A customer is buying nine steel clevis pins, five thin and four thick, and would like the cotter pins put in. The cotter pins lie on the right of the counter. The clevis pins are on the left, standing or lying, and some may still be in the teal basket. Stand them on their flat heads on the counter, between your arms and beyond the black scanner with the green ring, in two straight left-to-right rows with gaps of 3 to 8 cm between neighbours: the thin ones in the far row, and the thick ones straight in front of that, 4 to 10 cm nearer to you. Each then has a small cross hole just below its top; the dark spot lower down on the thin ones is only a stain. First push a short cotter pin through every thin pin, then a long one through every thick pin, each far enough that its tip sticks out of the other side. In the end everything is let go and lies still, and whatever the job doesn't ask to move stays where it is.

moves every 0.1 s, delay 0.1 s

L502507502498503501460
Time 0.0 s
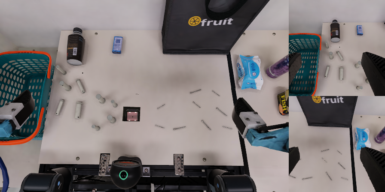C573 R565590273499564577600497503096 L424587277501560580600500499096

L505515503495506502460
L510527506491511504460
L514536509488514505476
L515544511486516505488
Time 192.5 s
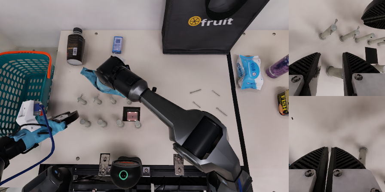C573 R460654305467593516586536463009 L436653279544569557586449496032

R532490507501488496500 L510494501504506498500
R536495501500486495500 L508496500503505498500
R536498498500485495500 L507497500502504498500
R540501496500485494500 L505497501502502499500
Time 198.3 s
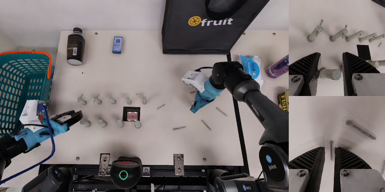C573 R552669291495599491564510576015 L440651279550566556584447487032

R496505505
R496503503
R497501502
R497500500
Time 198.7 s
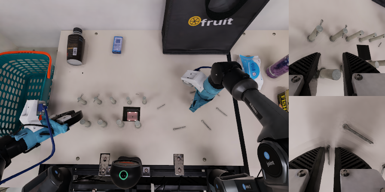C573 R552670292495600493565509576015 L440651279550566556584447487032

R497500499
R497500499
R497500499
R498503499498501501500
R499505498
R499504498
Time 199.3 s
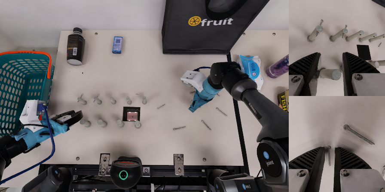C573 R552670292495600492565509576015 L440651279550566556584447487032

R498503499
R498503499
R498503499
R498503499
R498503499
R498503499
R498503499
R498503499499500500491
R499503499499500500491
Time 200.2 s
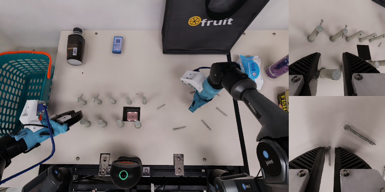C573 R552671292495600492565509576013 L440651279550566556584447487032

R499502498498501500495
R500503499
R500503500
R500503500
R499492499499500500507
R498482499
R488473503501506501500
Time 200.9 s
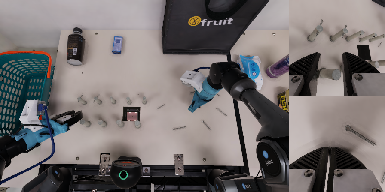C573 R551670292495599491565510575005 L440651279550566556584447487032

R478465505503512502500
R468466508504517503500
R462471508504520503500
R470480505503516503500
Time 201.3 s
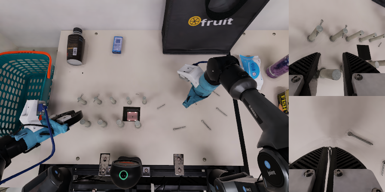C573 R545662294493600495574508567005 L440651279550566556584447487032

R468482505502517503500
R464482506502518504500
R471484506501516504500
R468486504500517504500
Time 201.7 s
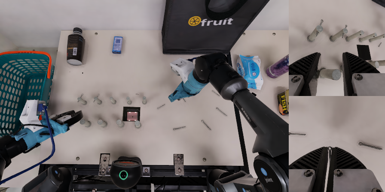C573 R534658296490600500585508552005 L440651279550566556584447487032

R465487504499518504500
R472490503499515503500
R469489503499516504500
R465488504499518505500
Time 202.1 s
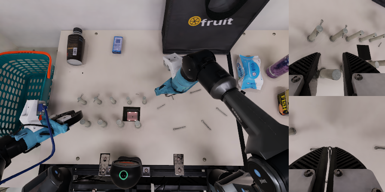C573 R523655298487599503593511536005 L440651279550566556584447487032

R473490503499515504500
R469489502499516504500
R465489503499518504500
R473490503499515504500
